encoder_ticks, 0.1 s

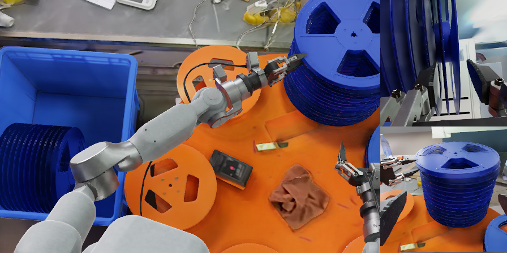R joints -76 50 52 119 44 -35 -14, 539 -315 398, 92 29 -27, 29 -96 -3, 100. L joints 14 -83 24 -49 -129 10 11, 774 -120 300, 73 -68 0, 0 0 100, 33. Camera -24 -82 1567, 36 13 -92, 34 -94 0
1179,2620,2641,3405,2548,1655,1883,100,2211,1108,2325,1494,580,2157,2178,33

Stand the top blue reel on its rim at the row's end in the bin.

1179,2620,2641,3405,2548,1655,1883,100,2204,1101,2326,1507,581,2160,2181,28
